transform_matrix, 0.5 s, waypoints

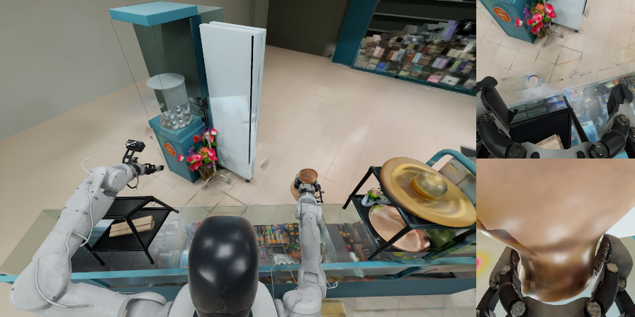R 576 -418 286, 93 -27 -23, 27 96 -4, 96. L 563 355 432, 80 -19 -57, -24 -97 -1, 120. Camera -67 -43 1105, 70 -1 -71, -2 -100 0
right matrix: -0.235 0.267 0.935 0.576 0.022 0.963 -0.269 -0.418 -0.972 -0.043 -0.232 0.286; gripper: 0.096
left matrix: 0.554 -0.237 0.798 0.563 -0.147 -0.971 -0.186 0.355 0.820 -0.014 -0.573 0.432; gripper: 0.120

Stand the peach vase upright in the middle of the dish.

right matrix: -0.027 0.795 0.606 0.424 0.254 0.592 -0.765 -0.620 -0.967 0.133 -0.218 0.320; gripper: 0.055
